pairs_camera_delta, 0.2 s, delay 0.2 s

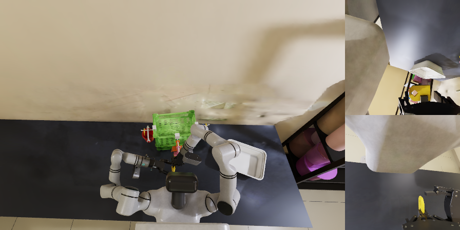R 11 312 1110, -42 73 54, -91 -31 -28, 5. L -19 321 1103, 92 29 27, -4 -62 79, 63. Camera 1422, -1 -54 -84

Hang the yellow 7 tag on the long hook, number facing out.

R: position x=+0 y=+0 z=+0 rotation rx=+0.0 ry=+0.0 rz=+0.0 grip=-5 | L: position x=-26 y=-13 z=-15 rotation rx=-0.1 ry=-0.2 rz=+0.0 grip=+1
